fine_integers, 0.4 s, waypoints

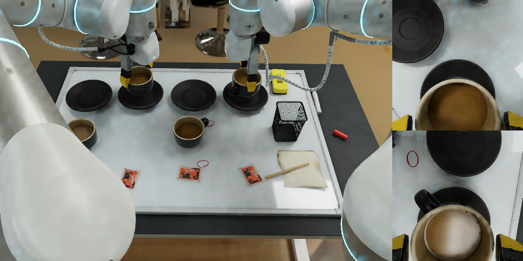R 890 -160 101, 0 1 -100, 99 10 0, 97. L 909 199 100, 0 1 -100, -74 68 1, 97. Camera 68 42 831, 64 -3 -77, -3 -100 1
89035,-15987,10108,-21002,-23272,-105,9713,90861,19899,9972,-12649,28742,99,9710

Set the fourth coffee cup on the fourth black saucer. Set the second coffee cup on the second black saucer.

89503,-16393,9863,-21134,-23309,10,5579,90864,19890,9978,-12665,28742,111,5618
